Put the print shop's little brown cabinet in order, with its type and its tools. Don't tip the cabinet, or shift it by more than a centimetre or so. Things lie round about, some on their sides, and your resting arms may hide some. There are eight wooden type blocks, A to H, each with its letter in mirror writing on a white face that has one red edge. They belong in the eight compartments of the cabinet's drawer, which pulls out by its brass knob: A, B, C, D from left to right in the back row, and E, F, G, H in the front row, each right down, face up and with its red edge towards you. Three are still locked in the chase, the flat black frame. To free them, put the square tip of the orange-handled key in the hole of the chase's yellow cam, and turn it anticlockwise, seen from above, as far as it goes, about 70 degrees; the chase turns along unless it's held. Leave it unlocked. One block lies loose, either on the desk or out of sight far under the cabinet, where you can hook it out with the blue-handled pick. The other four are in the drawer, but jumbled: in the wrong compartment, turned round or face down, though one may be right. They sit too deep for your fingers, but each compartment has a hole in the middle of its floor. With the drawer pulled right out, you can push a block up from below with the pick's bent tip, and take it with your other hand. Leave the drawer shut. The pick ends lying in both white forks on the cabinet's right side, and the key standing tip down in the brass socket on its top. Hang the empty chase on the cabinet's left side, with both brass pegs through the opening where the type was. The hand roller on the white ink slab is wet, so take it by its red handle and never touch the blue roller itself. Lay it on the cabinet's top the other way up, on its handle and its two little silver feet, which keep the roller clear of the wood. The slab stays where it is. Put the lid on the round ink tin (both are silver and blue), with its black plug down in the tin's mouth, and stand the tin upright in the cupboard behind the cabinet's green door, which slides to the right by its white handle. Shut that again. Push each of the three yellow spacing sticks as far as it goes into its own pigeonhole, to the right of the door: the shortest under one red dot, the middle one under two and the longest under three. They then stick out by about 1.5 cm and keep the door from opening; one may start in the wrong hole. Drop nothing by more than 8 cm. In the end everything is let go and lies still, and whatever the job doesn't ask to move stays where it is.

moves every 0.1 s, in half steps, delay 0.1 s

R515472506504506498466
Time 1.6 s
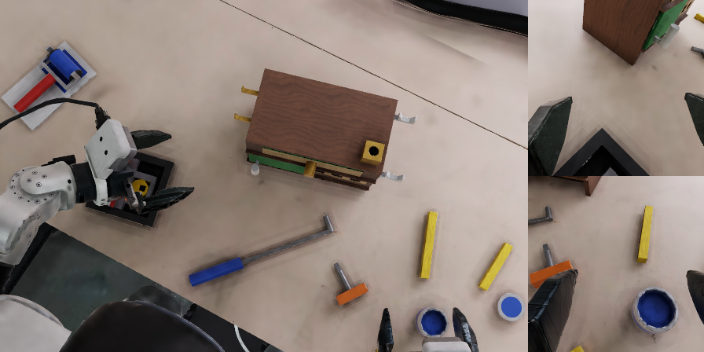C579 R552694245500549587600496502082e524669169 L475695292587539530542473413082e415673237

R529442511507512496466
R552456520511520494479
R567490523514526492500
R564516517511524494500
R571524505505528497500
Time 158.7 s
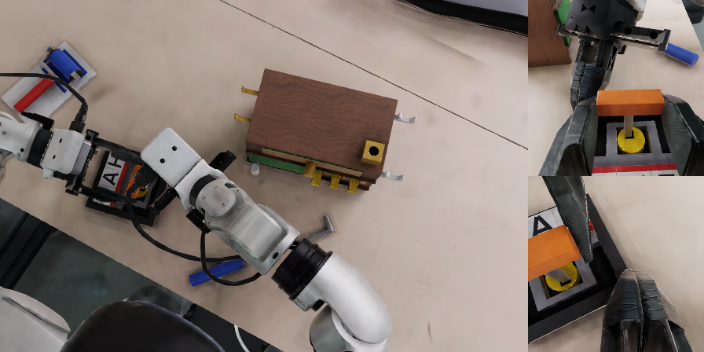C579 R469703294446567551568499574000e526663242 L462693284592528473471502404042e411658259

R507520487493500495500 L499498498495498503490
R509520488493500495500 L499500498
R509520488493500495500
R509520488493500495500
R508520486493500495500
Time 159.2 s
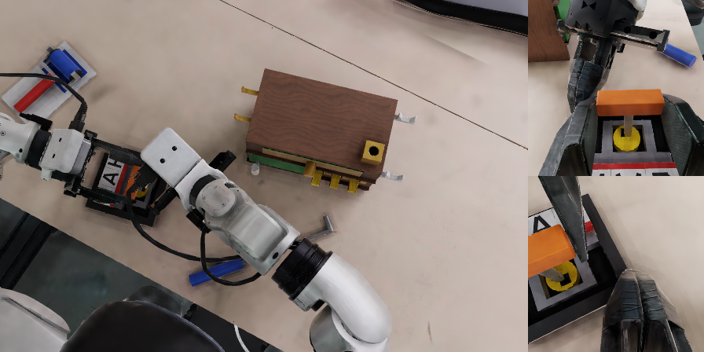C579 R469703294446567551568499574000e526663242 L462693284592529473472499404042e410657259

R507520487493500495500 L501500502
R507520487493500495500 L501504502
R509520488493500495500 L502506499
R509520488493500495500 L501508497e504498507
R509520488493500495500 L501508497e505498509
R509520488493500495500 L499508498
R507520487493500495500 L497508499
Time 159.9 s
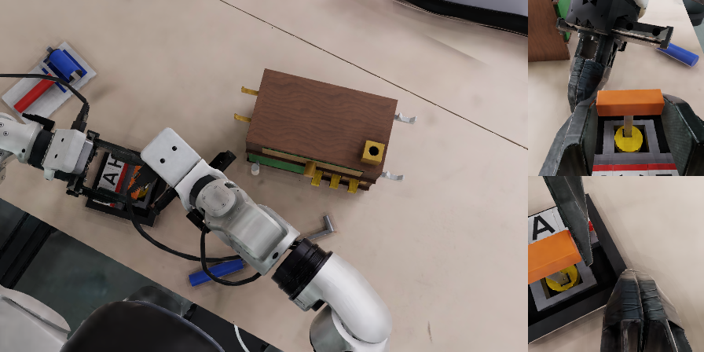C579 R469703294446567551568499574000e526663242 L462694284592528473472499404042e411657260

R507520487493500495500 L497508499
R509520488493500495500 L499508498
R509520488493500495500 L499506498
R509520488493500495500 L499504498
R509520488493500495500 L499504498
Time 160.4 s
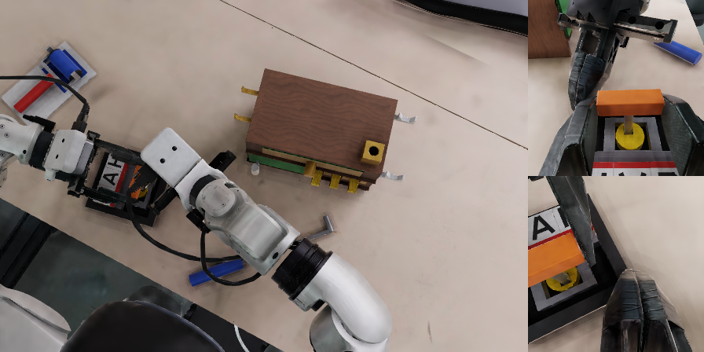C579 R469703294446567551568499574000e526663242 L462695284592528474473499404042e412658260

R507520487493500495500 L499504498
R507520487493500495500 L499504498
R509520488493500495500
R509520488493500495500
R509520488493500495500
R508520486493500495500
R507520487493500495500
R507520487493500495500
R509520488493500495500
R509520488493500495500
R509520488493500495500
R508520486493500495500
R507520487493500495500
R507520487493500495500
R509520488493500495500
R509520488493500495500 L499502498500496500490
R509520488493500495500 L498504496500494500490
R508520486493500495500 L498504496500488500490
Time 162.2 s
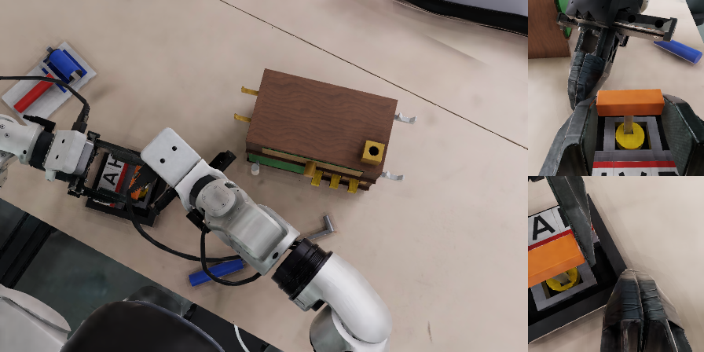C579 R469703294446567551568499574000e526663242 L462696284593528474473500404042e411658260

R507520487493500495500 L497504499498482501490
R507520487493500495500 L497504499496476502490
R509520488493500495500 L497504499496472502490
R509520488493500495500 L498502501498470501490
R509520488493500495500 L498502501498470501490
